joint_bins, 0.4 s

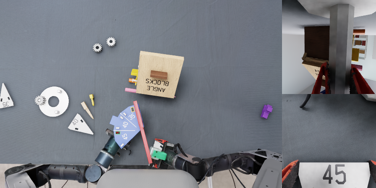R joints -25 138 -34 -85 -68 27, 140 -46 13, 20 61 -77, 95 -32 0, 85. L joints 32 138 -42 -38 -64 -75, 266 68 80, 81 -50 -30, 52 85 -1, 24. Camera 279 0 995, 11 1 -99, -2 -100 -1

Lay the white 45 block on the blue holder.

126 113 137 126 134 127 115 128 128 128 128 128 128 0
